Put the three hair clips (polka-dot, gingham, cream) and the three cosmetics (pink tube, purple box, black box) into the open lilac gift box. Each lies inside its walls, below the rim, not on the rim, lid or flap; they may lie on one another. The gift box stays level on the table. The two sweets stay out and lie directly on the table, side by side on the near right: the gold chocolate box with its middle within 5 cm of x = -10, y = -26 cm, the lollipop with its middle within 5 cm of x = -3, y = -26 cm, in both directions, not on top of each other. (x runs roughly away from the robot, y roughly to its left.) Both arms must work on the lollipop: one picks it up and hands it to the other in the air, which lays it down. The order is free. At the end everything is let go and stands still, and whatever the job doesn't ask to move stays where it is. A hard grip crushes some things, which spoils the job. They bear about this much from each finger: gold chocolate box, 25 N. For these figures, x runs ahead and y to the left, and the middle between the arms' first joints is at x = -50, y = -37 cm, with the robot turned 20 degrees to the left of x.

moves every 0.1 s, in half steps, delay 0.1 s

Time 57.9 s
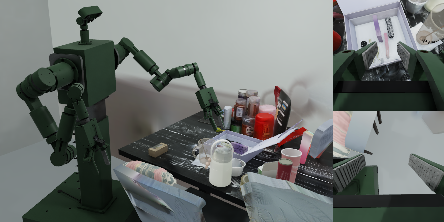C521 R433695585529595488463499407086e386683596 L569690687536582454418504443044e502645788

hold
L498500501502502499500e500500500
L496504500504506499500e500498500
L494508500504512499500e502496499
L491512503506518500500e502494499
L489514504511522500500e502490495
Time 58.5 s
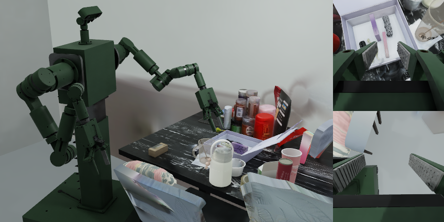C521 R433695585529595488463499407086e386683596 L567692688532583454413507451044e502644787

L484514502510526498500e504488492
L481514501510530498500e503490497
L480516503510534498500e504486494
L475514501508536499500e505486496
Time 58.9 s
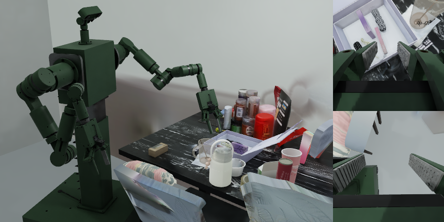C521 R433695585529595488463499407086e386683596 L563696688522586455404511474044e503642786

L473514501508538499500e504484494
L472510500506540498500e504484494
L471506498504540499500e504486494
L471504498502538499500e504484492
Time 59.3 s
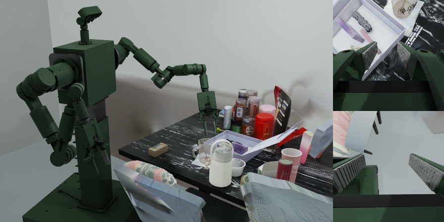C521 R433695585529595488463499407086e386683596 L557699688509588454401512504044e504639785

L469502497499538498500e503486497
L471500496497538497500e503486497
L473496495497534497500e502486495
L475494494495532498500e502486493
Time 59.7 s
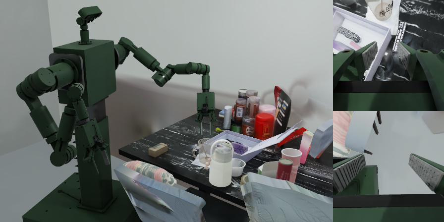C521 R433695585529595488463499407086e386683596 L550699688497588452406514532044e504636784

L476494494495530498500e502486493
L480494497496524500500e502488495
L483494495496518500500e501492497
L488496496497514499500e502496499
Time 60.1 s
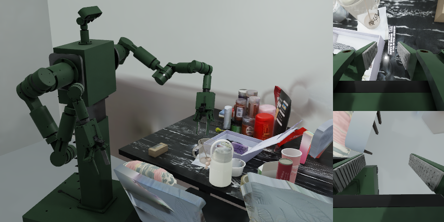C521 R433695585529595488463499407086e386683596 L546697686488586450414517548044e505634783

L493498498497508499500e500498500
Le501502504
hold
hold
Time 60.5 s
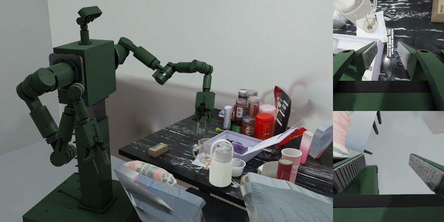C521 R433695585529595488463499407086e386683596 L545697686487585449416518551044e505633783

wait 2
L500510500
L500522500
L498526501
L498526501
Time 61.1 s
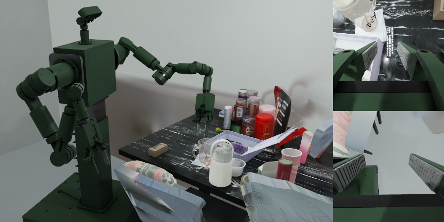C521 R433695585529595488463499407086e386683596 L545701686487585449416518551044e504634783

L501526502
L500526500
L498526501
L498526501
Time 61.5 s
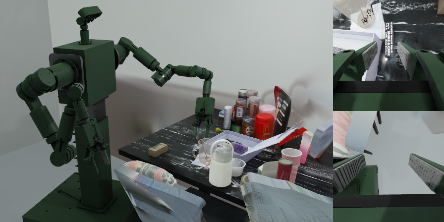C521 R433695585529595488463499407086e386683596 L545706686487585449416518551044e504636783

L500526500
L500526500
L498526501
L498526501
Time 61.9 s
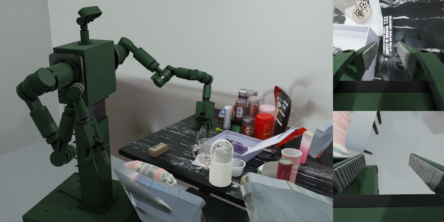C521 R433695585529595488463499407086e386683596 L545712686487585449416518551044e503638782

L500518500
L500510500
L500504500500500500471
L498500501500500500471
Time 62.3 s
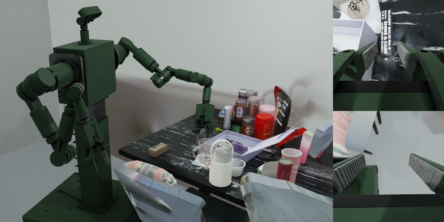C521 R433695585529595488463499407086e386683596 L545714686487585449416518551035e502639782

L498500501500500500481
hold
L500482500
L500464500e500494496
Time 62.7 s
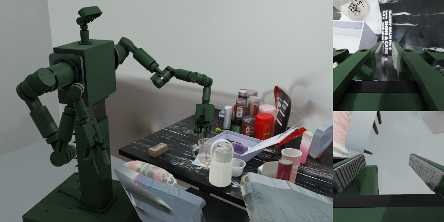C521 R433695585529595488463499407086e386683596 L544713686487585449416517551018e502638782

L502444499e503488497
L499428498
L506412498
L507404495500498500500
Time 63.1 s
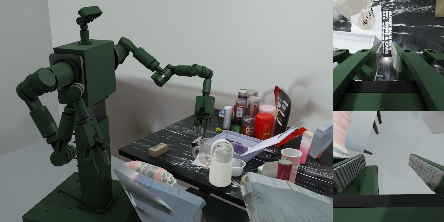C521 R433695585529595488463499407086e386683596 L545698686487585449416517551017e504633781

L527416480499482503500
L546436464500470504500
L527466480499484503500
L504486494
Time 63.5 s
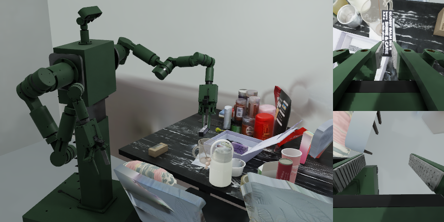C521 R433695585529595488463499407086e386683596 L551684681492585447409516539017e505624778

hold
hold
hold
L505502496501484504500
L512502491500470506500
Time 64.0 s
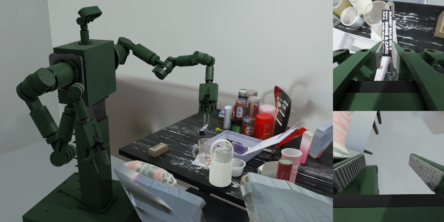C521 R433695585529595488463499407086e386683596 L551684681494585447407514534017e504625778

L512504491498468507500
L512506491500466506500
L512506491500466506500
L512504491498468507500
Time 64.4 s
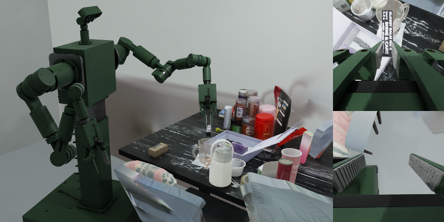C521 R433695585529595488463499407086e386683596 L554685679504584446401509508017e504631780

L512506491498468507500
L512506491500466506500e484526485
L512504491500466506500e484522480
L511502490498468507500
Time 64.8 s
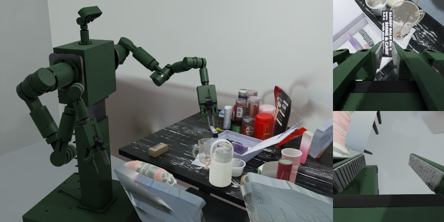C521 R433695585529595488463499407086e386683596 L557686677514584448402504481017e501635778

L511504490498468507500
L509504490500466506500
L509504490500466506500
L511502490498468507500
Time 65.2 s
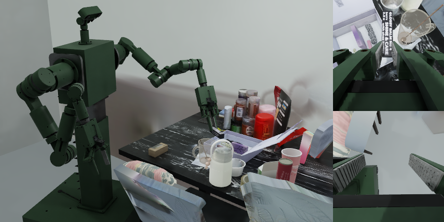C521 R433695585529595488463499407086e386683596 L560686675522585452411499455017e499637774

L511502490498468507500
L511504490500466506500
L510512492500470504500
L508518493500474504500
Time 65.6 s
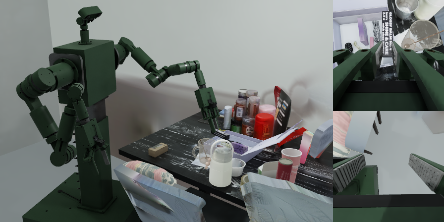C521 R433695585529595488463499407086e386683596 L563688673530586458425494434017e497636769

L505524496500486504500
L501524497
L500526500e490518495
L500526500e489516493
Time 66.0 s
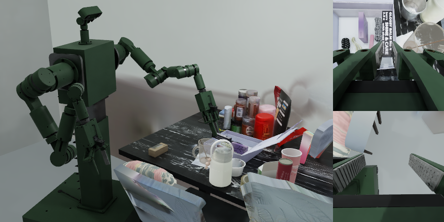C521 R433695585529595488463499407086e386683596 L564693673531586460429493430017e495637767

L497528499
L498528501
L498526501
L500526500
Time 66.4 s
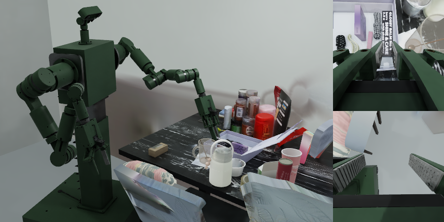C521 R433695585529595488463499407086e386683596 L563699672531586460429492430017e493640767

L500528500
L501528502
L501526502
L498526501
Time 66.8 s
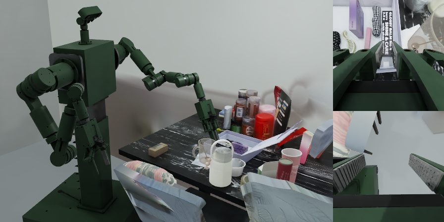C521 R433695585529595488463499407086e386683596 L563705672531586460429492430017e492642767

L498526501
L500528500
L500526500
L498526501
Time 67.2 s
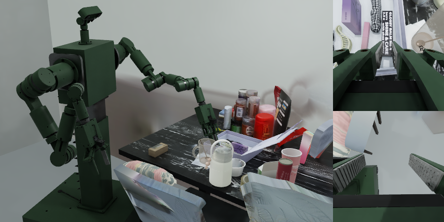C521 R433695585529595488463499407086e386683596 L563710672531586460429492430017e492644767

L500518500
L500510500
L500504500502500499517
L500500500502500499517
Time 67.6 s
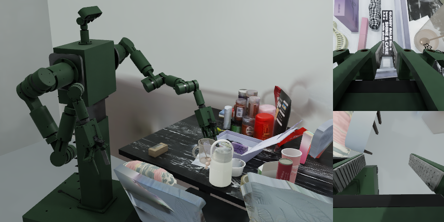C521 R433695585529595488463499407086e386683596 L563713673531587460429493430021e491644767

L500498500500500500513
hold
L500482500
L500462500
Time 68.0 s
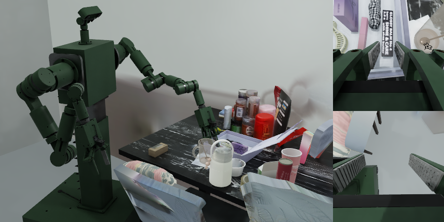C521 R433695585529595488463499407086e386683596 L563712672531587461429493430032e491643767

L502440499
L502426499
L504416518500496500518
L509410535502492499518
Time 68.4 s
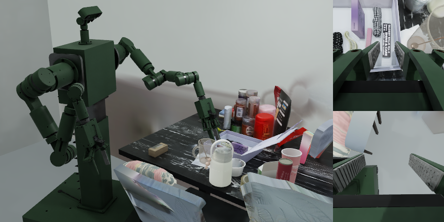C521 R433695585529595488463499407086e386683596 L563697674531587461430493429037e494640768

L513424557504486500513
L515436575504484500500
L516440579506484500500
L516444579507482502500
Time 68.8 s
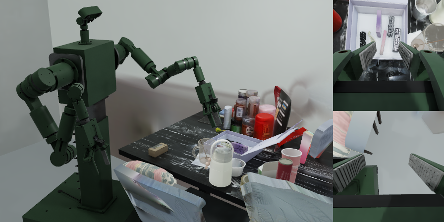C521 R433695585529595488463499407086e386683596 L566682690534589469439496421049e497637771

L511466541503490501500
L505492507
hold
hold
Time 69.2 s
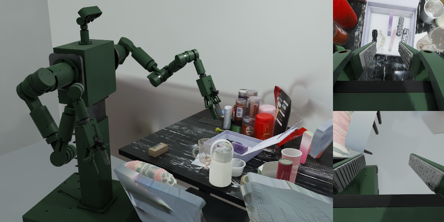C521 R433695585529595488463499407086e386683596 L567677695535589472442497418049e499639776

L509520524e502520518
L531574591499492503500e505566564
L546628664502484506500e497606612
L536644708508484504500e481614639
L521622701510486498500e469596635
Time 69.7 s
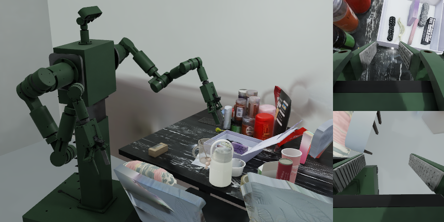C521 R433695585529595488463499407086e386683596 L575699726536590476450497414049e498652791

L505576635508492499500e474558591
L498530552e490520536
L499506509
hold
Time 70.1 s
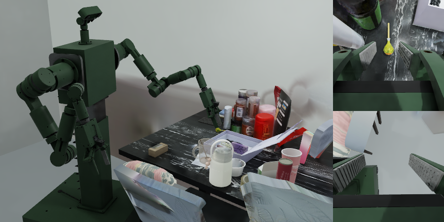C521 R433695585529595488463499407086e386683596 L576709743537591480453500412049e494662806

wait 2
L497508497
L496514495
L497518499
Re482494468 L500520500
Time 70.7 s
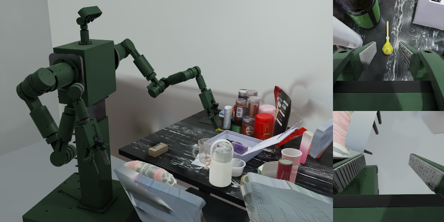C521 R433695585529595488463499407086e386683596 L576711742537591480453500412049e494663806

Re480492463 L500520500
R497500497 L498520501
L498516501
L500510500
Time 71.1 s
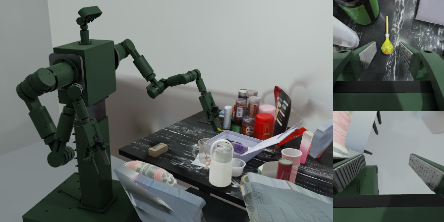C521 R433695585529595488463499407086e384682592 L575715742537591480453500412049e492665807

Re483492470 L500504500500500500470
Re483492470 L500502500500500500470
L500500500500500500480
L500498500500500500494
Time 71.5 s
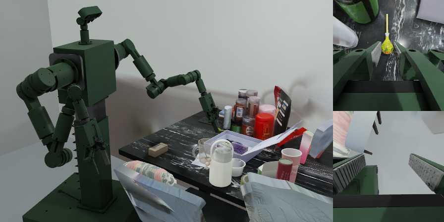C521 R433695585529595488463499407086e383681589 L576716742537591480453500412026e493664807

R512486491499502496460 L500474500500500500494
R521470482498504490460e504480464 L500450500500500500494
R531454469496506484460e510474458 L499440496496500501504
R540442459496510482480 L495438493494502502500
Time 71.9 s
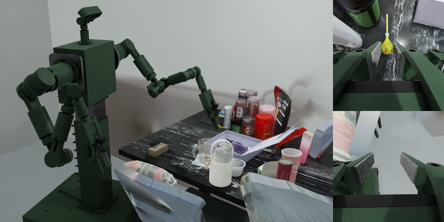C521 R437689581535593485461500408037e385678585 L575708742536591480453499412026e494662806

R548432457496512478500 L487440488494504502500
R553426453495510474505 L478440480494504502500
R556422456493512475500e518462455 L468440471492502503500
R559418459493514475500e518460457 L458438462493502505500
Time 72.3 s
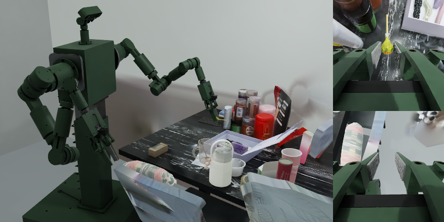C521 R449673571550584478453505412035e392672580 L570694738534591475451494413026e497658803

R561424492494512472500 L451440459495504504500
R566428523493512470500 L447438454492504503500
R537460518496506484500 L471466472
R507492506 L495492493
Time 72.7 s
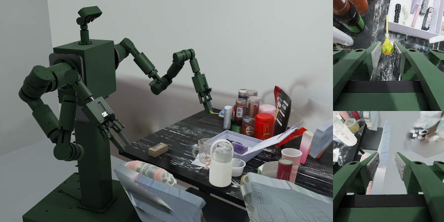C521 R460660572562573470447510415035e397667577 L560683730531590470449489415026e498656798

hold
hold
hold
L486514484501502502500e493508492
L442546442501504504500e473528467
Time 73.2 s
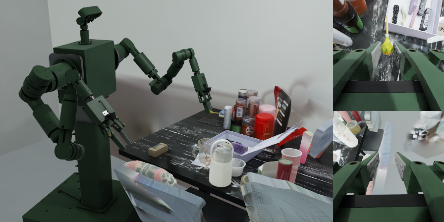C521 R461660572562573470447510416035e398666577 L559685729530591470449489415026e495658795

L387576395502506506500e445554444
L337586358496510508500e419564425
L302570339490512508500e397566418
L288538342484510510500e389554417
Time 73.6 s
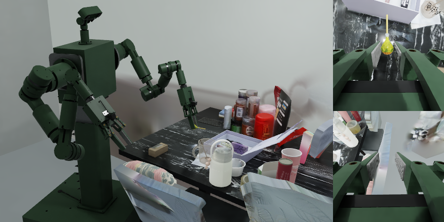C521 R461660572562573470447510416035e398666577 L527701700524591466445484418026e481668783

L306502361478506510500e393538431
L345480393479504508500e412522447
L405480439487502505500e446510469
L465492479495502504500e481504490
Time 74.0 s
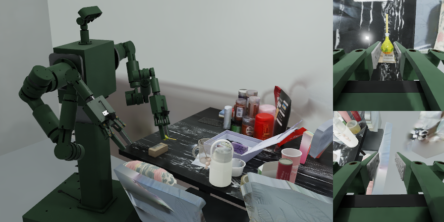C521 R461660572562573470447510416035e398666577 L494699677518586453444470423026e464674771

L495500498
hold
hold
hold
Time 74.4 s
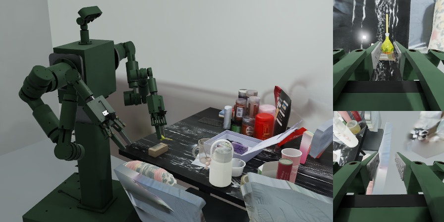C521 R461660572562573470447510416035e398666576 L493699677517586453444469423026e462675770

R511486490499502496500
R520470480497504491500
R529454470496506484500
R539444462496508482500
R545434456495510481500
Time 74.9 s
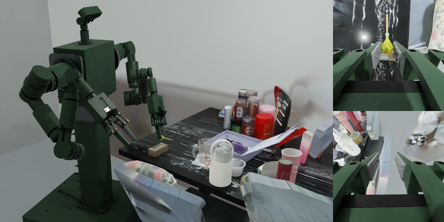C521 R467650566568565466445514418035e399663574 L493699677517586453443470423026e462675770

R550426452494512477500
R554424455493512475500
R556422460495512474500
R561424492494512472500
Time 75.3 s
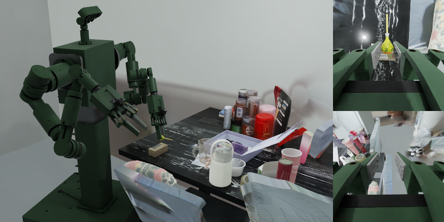C521 R480633556575549456441522422035e401659572 L493699677517586453443469423026e462675770

R564428523494512472500
R537464518495506487500e528496524
R508494504e509504514
hold
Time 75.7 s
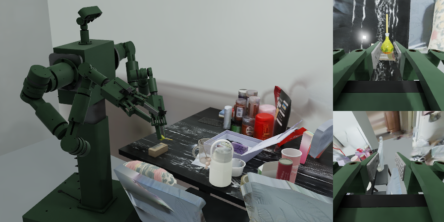C521 R488623558578538451440526425035e406658575 L493699677517586453443469423026e462675770

hold
hold
R519522523506496504500e506506511
R563584585521482516500e516518537
R601656670538466529500e526532569
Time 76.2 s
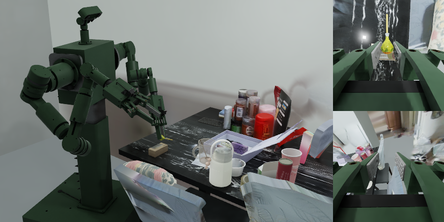C521 R494632567579546459443529423035e408660580 L493699677517586453443470423026e462675770

R600706749551458541500e530540598
R549624657531476525500e518522561
R524624681534478528500e514522567
R511682801558466547500e519528608
